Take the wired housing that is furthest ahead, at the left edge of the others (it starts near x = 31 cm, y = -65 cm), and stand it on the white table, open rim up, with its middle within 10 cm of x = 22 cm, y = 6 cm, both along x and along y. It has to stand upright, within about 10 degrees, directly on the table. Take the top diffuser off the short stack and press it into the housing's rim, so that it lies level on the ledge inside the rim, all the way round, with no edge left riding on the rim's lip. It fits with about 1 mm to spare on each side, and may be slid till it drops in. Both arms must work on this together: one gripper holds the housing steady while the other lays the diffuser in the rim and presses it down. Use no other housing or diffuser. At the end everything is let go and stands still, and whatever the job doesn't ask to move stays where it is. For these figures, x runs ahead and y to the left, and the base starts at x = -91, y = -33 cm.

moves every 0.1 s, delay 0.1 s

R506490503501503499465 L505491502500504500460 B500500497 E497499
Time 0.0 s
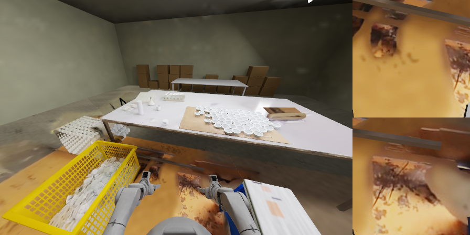C530 R560713347498586550600502501119e553607229 L455711351503586551600497499119e439608232 E500530

R511480507503506499465 L510482505500509500460
R519468510504511498482 L514472509501514500471
R523462510505513497505 L515465512501517501500
R523458512506513497500 L516463512501518501500
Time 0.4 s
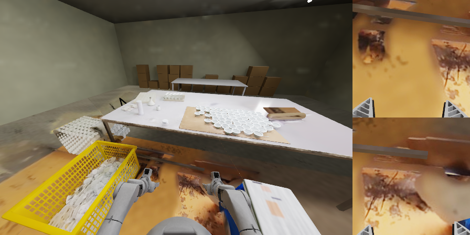C530 R567702352507583555599499488083e548606228 L461702353512586550598497481073e432606235 E500530

R524460510505513498500 L516462512502518501500
R524459511505514498500 L517462511502518501500
R524459512506514497500 L518462510501518501500
R523458514506514497500e490497506 L517462510501518501500
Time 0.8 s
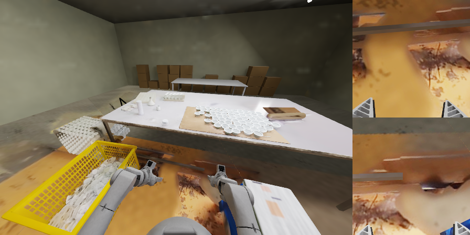C530 R576688355519579558596497473083e541604229 L468689356523585547592498460073e422603242 E500530

R524457514506514498500e494499509 L517461510502518501500
R524455516506513497500 L518459509500515502500
R522456516506513498500 L520458508499511503500
R522456516506513498500 L520454509499507501500
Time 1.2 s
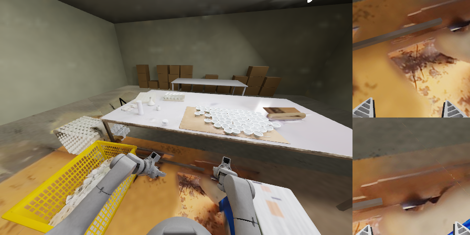C530 R587669361535573558588496452083e537603233 L477673358532586540579499439073e411594257 E500530

R515473509504508499500e502502508 L514470507497501503500
R514473509504508498500e506503509 L510468508495497508500e471434573
R524463512505511496500 L514456507492495510500e486429587
R522454518507512497500 L518440507490495512500e499422598
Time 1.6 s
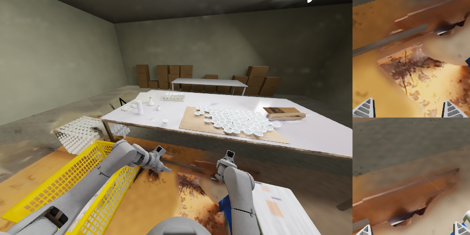C530 R595657364546569556580495440083e534602239 L487665359535586537577497436073e406584271 E500530

R522454517507513498500 L520426505488494514500e505398609
R524454516507514498500e493495527 L522414505487494515500e512364617
R515471511505508499500e500499517 L507423506489493515500e510372599
R512477510504506499500 L492423510489490517500e516359591
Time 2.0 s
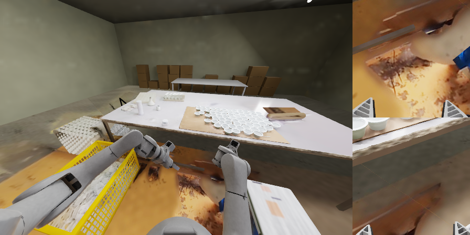C530 R602641369557563554570499428083e530599247 L503655357535589530573493432073e407568290 E500530

R515475508503508498500 L483426512489488518500e525356578
R510481506503506499500 L474439518492487516500e521385553
R503493503 L470453523497488513500e514418530
R502500500 L479466527502492507500e506454512
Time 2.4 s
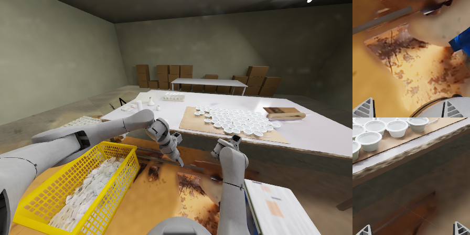C530 R606635372561560552565500424083e529598251 L500640356519596521580497440073e412542308 E500530

R502500499 L494484516503497502500
R502500499 L499497503
hold
hold
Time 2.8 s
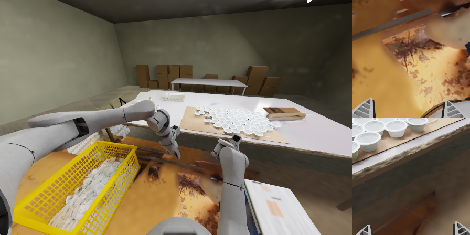C529 R606635371561560552564500424083e529598252 L499636360517596524581500442073e413534310 E500530

B505499502
B510498504
B515497506
B518496506
B520495506
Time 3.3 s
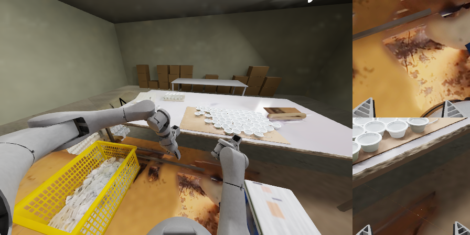C529 R606635371561560552564500423083e529598251 L499636360517596524581500442073e413534310 E500530

B521494506
B521493507
B521493507
B521493507
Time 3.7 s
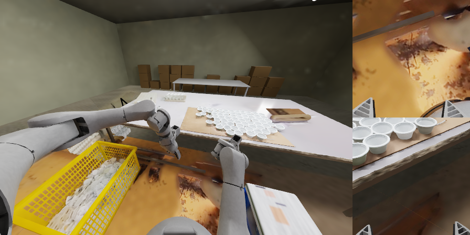C529 R606635371561560552564500423083e529598251 L499636360517596524581500442073e413534310 E500530

B521494507
B521494506
B521494506
B521494506
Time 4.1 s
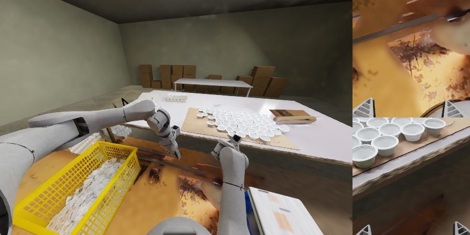C529 R606635371561560552564500423083e529598251 L499636360517596524581500442073e413534310 E500530

B521493507
B521493507
B521493507
B521493507
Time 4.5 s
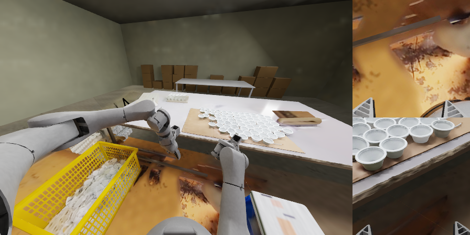C529 R606635371561560552564500423083e529598251 L499636360517596524581500442073e413534310 E500530

B521494506
B521494506
B521494506
B521494507
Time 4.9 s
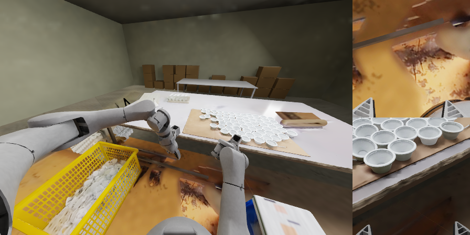C529 R606635371561560552564500423083e529598251 L499636360517596524581500442073e413534310 E500530

B521493507
B521493507
B521493507
B521494506
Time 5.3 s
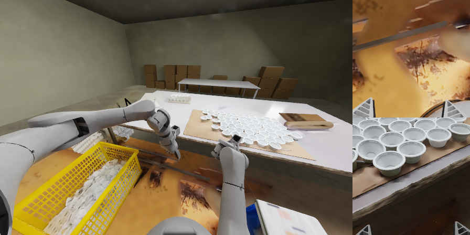C529 R606635371561560552564500423083e529598251 L499636360517596524581500442073e413534310 E500530

B521494506
B521494507
B520494507
B520493507
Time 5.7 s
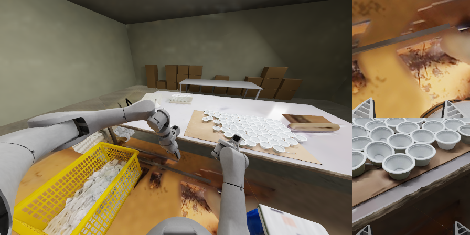C529 R606635371561560552564500423083e529598251 L499636360517596524581500442073e413534310 E500530

B520493506
B521493506
B521493506
B521494507
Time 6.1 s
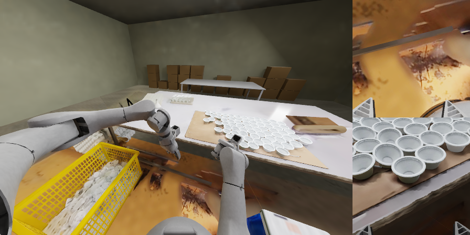C529 R606635371561560552564500423083e529598251 L499636360517596524581500442073e413534310 E500530

B521494507
B521494507
B521494507
B521493506
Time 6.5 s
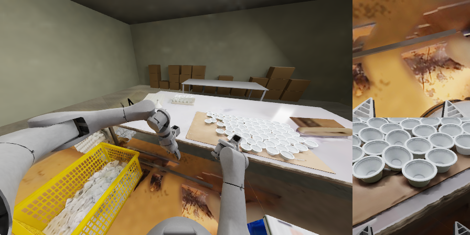C529 R606635371561560552564500423083e529598251 L499636360517596524581500442073e413534310 E500530

B521493506
B521493506
B521493507
B521494507
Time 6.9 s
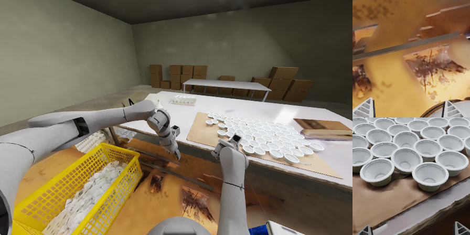C529 R606635371561560552564500423083e529598251 L499636360517596524581500442073e413534310 E500530

B521494507
B521494507
B521493507
B520493506
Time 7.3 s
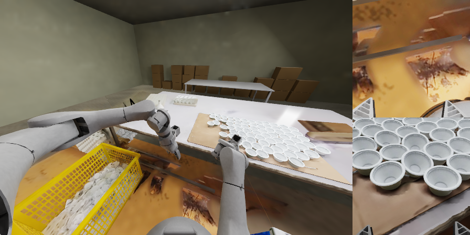C529 R606635371561560552564500423083e529598251 L499636360517596524581500442073e413534310 E500530

B520493506
B520493507
B521494507
B521494507
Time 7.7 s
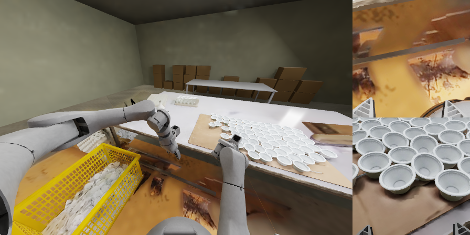C529 R606635371561560552564500423083e529598251 L499636360517596524581500442073e413534310 E500530

B521494506
B521493506
B521493506
B521493506
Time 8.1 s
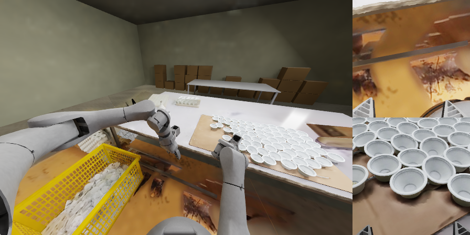C529 R606635371561560552564500423083e529598251 L499636360517596524581500442073e413534310 E500530

B521493507
B521493507
B521494507
B520494507
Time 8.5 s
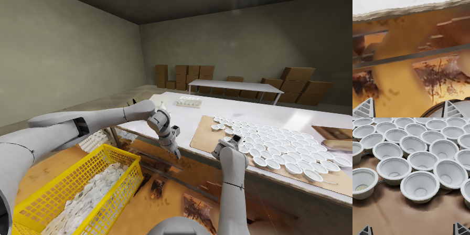C529 R606635371561560552564500423083e529598251 L499636360517596524581500442073e413534310 E500530

B520494507
B520493507
B521493506
B521493506
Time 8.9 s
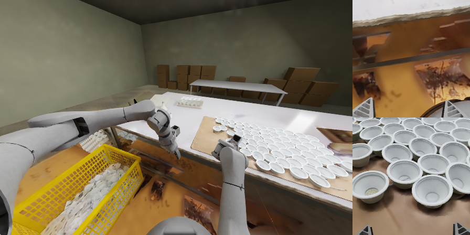C529 R606635371561560552564500423083e529598251 L499636360517596524581500442073e413534310 E500530

B521493507
B521493507
B521494507
B520494507
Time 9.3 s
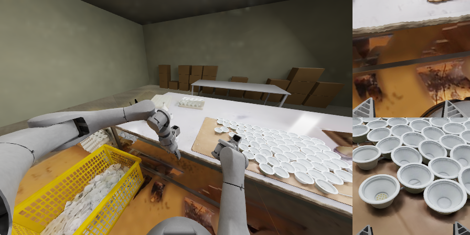C529 R606635371561560552564500423083e529598251 L499636360517596524581500442073e413534310 E500530

B520494506
B520494506
B521493506
B521493507
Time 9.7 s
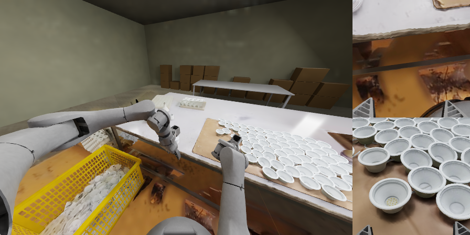C529 R606635371561560552564500423083e529598251 L499636360517596524581500442073e413534310 E500530

B521493507
B521493507
B521493507
B520493506
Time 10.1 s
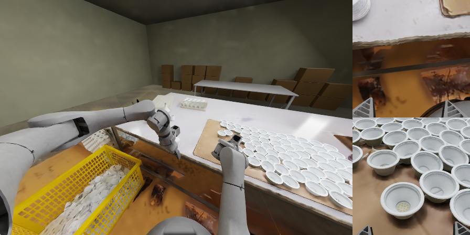C529 R606635371561560552564500423083e529598251 L499636360517596524581500442073e413534310 E500530

B520494506
B520494506
B520494507
B521494507
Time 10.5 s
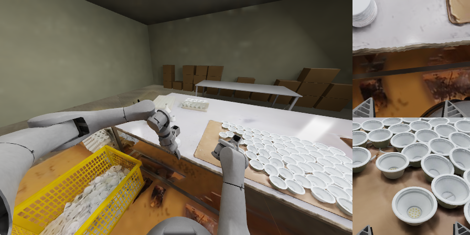C529 R606635371561560552564500423083e529598251 L499636360517596524581500442073e413534310 E500530

B521494507
B521494506
B521494506
B521494506
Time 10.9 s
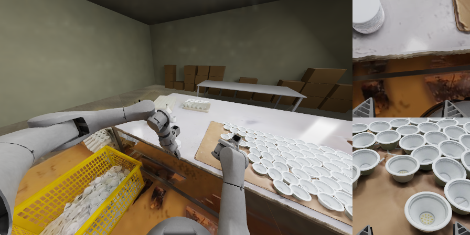C529 R606635371561560552564500423083e529598251 L499636360517596524581500442073e413534310 E500530

B521494507
B521494507
B521494507
B521495507
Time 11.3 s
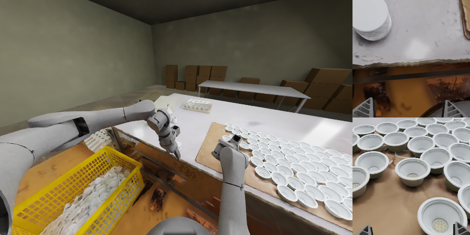C529 R606635371561560552564500423083e529598251 L499636360517596524581500442073e413534310 E500530

B521495506
B521495506
B521495507
B521495507
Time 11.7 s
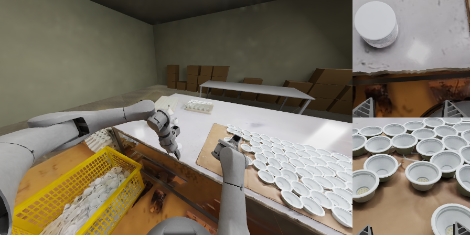C529 R606635371561560552564500423083e529598251 L499636360517596524581500442073e413534310 E500530

B521495507
B521496506
B521496506
B521496507
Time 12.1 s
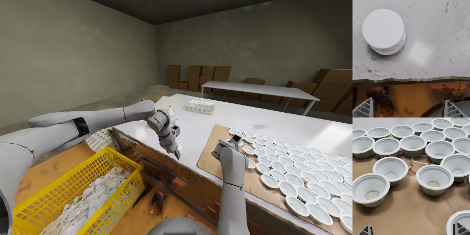C529 R606635371561560552564500423083e529598251 L499636360517596524581500442073e413534310 E500530

B521496507
B521497507
B521497507
B522497506
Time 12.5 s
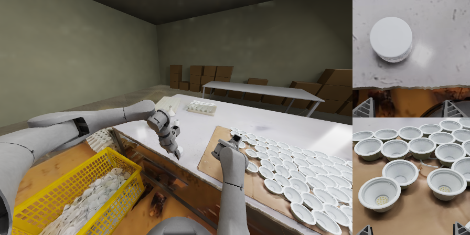C529 R606635371561560552564500423083e529598251 L499636360517596524581500442073e413534310 E500530

B522497506
B522497506
B522496507
B522496507
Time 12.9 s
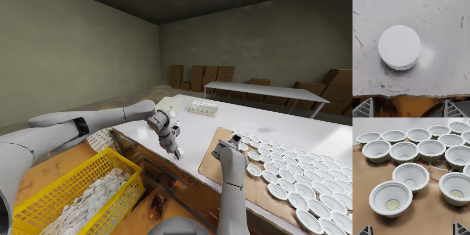C529 R606635371561560552564500423083e529598251 L499636360517596524581500442073e413534310 E500530

B521496507
B521497507
B521497506
B521497506
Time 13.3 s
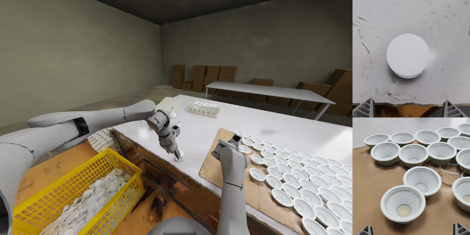C529 R606635371561560552564500423083e529598251 L499636360517596524581500442073e413534310 E500530

B522497507
B522496507
B517498505
B512499503
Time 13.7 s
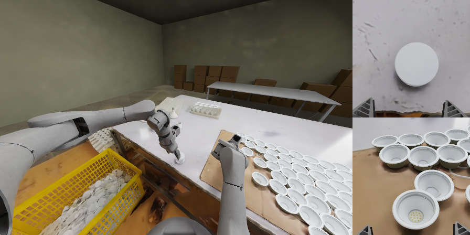C529 R606635371561560552564500423083e529598251 L499636360517596524581500442073e413534310 E500530

B507500501
hold
hold
hold
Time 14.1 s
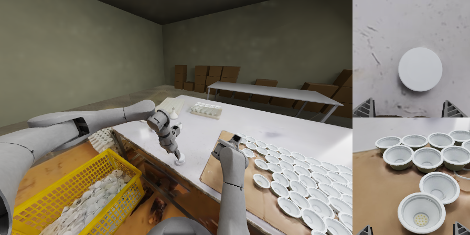C529 R606635371561560552564500423083e530599252 L499636360517596524581500442073e413534310 E500530

R505503502 L504503502
R509507504 L507506505
R506506504 L505505504
R505506504 L505506503e507485505
R508508505 L506507505500501499500e509482506
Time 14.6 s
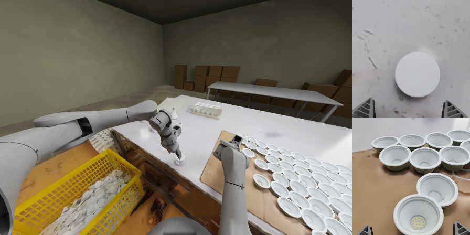C529 R609637372562560551564500423083e531599253 L501640359517596522581499441073e416533312 E500530

R510509506499500500500 L508499515
R507507506 L506500511
R506506506 L506505506e511490506
R508508505 L506507506e513487506
